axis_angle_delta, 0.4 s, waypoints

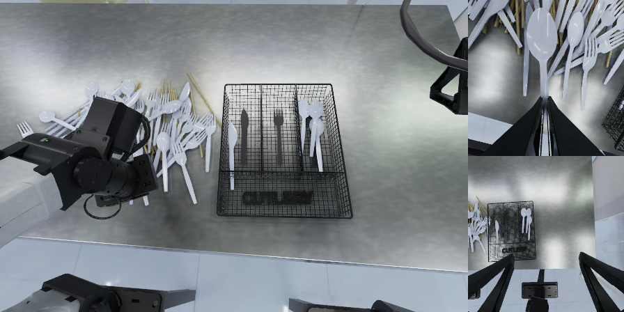R 271 -274 319, 49 1 -87, 1 -100 -1, 98. L 227 199 61, 25 7 -97, 37 -93 3, 9. Camera 62 -25 560, 43 8 -90, 8 -100 -5

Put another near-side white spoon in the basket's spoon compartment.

right position: 0.0 0.0 0.0; gripper: 9.8
left position: -0.7 0.2 2.5; rotation: 0.17 0.99 0.00 2.3; gripper: 0.3
